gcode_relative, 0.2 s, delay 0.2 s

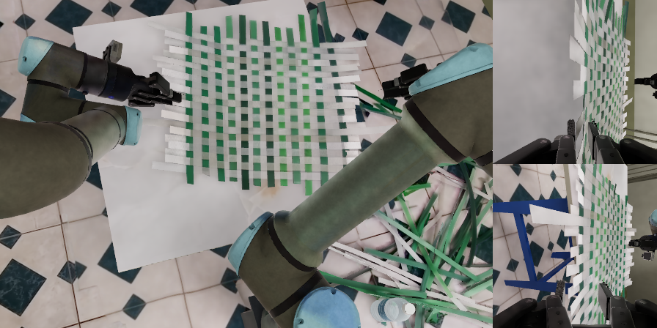R 445 -612 57, 22 84 -50, 13 48 87, 40. L 546 -108 36, -21 -83 -51, -13 -49 86, 17. Camera 73 -1 981, 28 -22 -93, -29 -95 14

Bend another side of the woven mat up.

T1 G91 G1 X0.0 Y0.0 Z0.0 A0.0 B0.0 C0.0 S39.8
T2 G91 G1 X4.3 Y16.3 Z3.0 A2.5 B-0.8 C0.0 S16.3
